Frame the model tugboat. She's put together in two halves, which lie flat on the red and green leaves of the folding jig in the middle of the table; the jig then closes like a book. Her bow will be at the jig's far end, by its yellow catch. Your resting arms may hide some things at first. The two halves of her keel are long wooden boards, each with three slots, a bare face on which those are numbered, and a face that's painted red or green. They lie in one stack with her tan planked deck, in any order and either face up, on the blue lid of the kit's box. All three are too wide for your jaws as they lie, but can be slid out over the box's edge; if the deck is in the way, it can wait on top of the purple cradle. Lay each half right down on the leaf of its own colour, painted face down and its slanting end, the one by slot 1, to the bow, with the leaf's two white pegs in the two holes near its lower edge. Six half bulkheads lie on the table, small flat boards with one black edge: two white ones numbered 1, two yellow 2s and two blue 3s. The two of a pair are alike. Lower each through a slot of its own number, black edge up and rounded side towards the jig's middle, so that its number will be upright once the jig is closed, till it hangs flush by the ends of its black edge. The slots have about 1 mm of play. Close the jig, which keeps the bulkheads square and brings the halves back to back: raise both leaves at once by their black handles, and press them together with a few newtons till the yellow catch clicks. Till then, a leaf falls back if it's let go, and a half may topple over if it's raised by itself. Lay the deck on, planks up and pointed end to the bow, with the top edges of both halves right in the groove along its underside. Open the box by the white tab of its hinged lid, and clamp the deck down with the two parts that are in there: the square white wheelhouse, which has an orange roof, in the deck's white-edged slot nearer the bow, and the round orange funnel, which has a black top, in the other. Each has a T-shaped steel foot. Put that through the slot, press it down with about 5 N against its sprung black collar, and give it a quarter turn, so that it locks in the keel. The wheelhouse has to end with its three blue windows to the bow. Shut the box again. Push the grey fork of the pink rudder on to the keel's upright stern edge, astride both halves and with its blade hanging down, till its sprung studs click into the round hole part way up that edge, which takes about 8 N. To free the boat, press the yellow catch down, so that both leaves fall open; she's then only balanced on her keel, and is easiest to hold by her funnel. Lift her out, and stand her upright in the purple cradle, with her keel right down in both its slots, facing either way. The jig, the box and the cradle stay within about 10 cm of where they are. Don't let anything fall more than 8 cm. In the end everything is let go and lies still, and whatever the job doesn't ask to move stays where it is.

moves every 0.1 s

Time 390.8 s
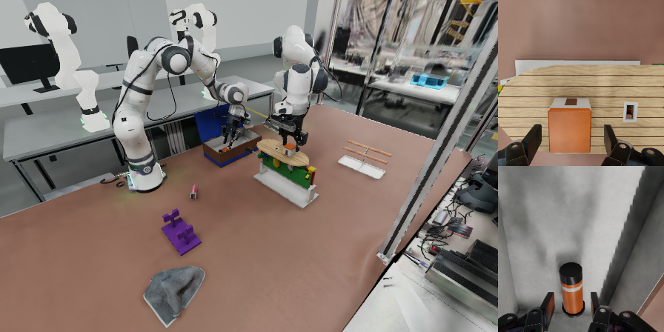C535 R466671553471589464579501439042e417540508 L549635481501600503430499572069e558543596

L494504492
L494504492
L494504492
L495504493
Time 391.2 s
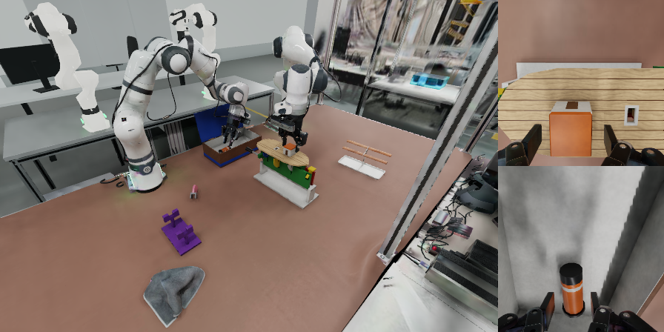C535 R466671553471589464579501439042e416540508 L548636480501600501431500572069e558543596

L496503495
L497502497
L498500498
L498499499
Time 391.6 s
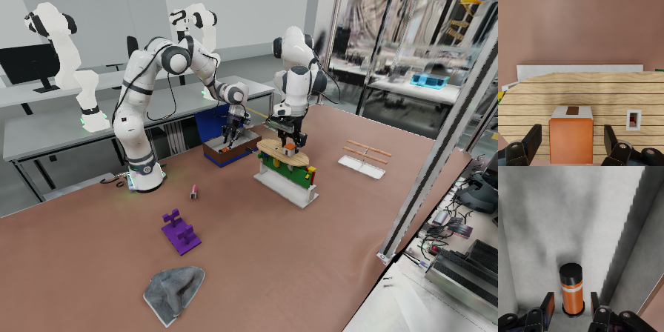C535 R466671553471589464579501439042e417540508 L548637480501600500431500572069e558544596

L499498499
L499498499
L499498499
L499498499
L499498499
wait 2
